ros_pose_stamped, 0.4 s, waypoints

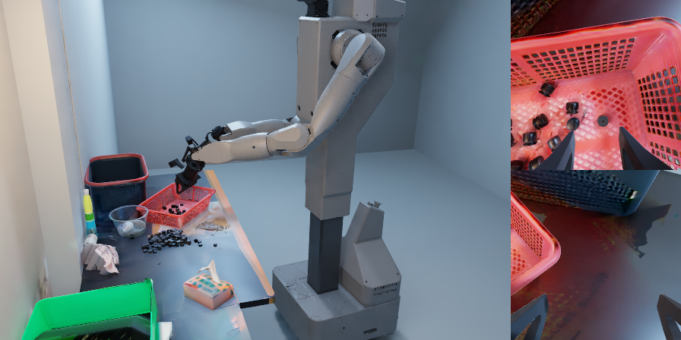R 598 -295 139, 77 -8 -63, 2 -99 15, 89. L 671 -124 83, 32 -42 -85, -79 -61 1, 35. Base. Camera 1084 1791 884, -35 -87 -34, -93 37 0
right_pose: {position: {x: 0.5979, y: -0.2948, z: 0.1388}, orientation: {x: 0.902, y: 0.040, z: 0.425, w: 0.064}}
right_gripper: {position: 0.0892}
left_pose: {position: {x: 0.6711, y: -0.1242, z: 0.0834}, orientation: {x: 0.863, y: -0.424, z: 0.246, w: 0.125}}
left_gripper: {position: 0.0351}
base: {forward: 0.0000, left: 0.0000, turn_left: 0.000}

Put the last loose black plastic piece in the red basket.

right_gripper: {position: 0.0891}
left_pose: {position: {x: 0.6644, y: -0.0610, z: 0.1189}, orientation: {x: 0.883, y: -0.375, z: 0.257, w: 0.114}}
left_gripper: {position: 0.0362}
base: {forward: -0.0001, left: 0.0001, turn_left: 0.000}
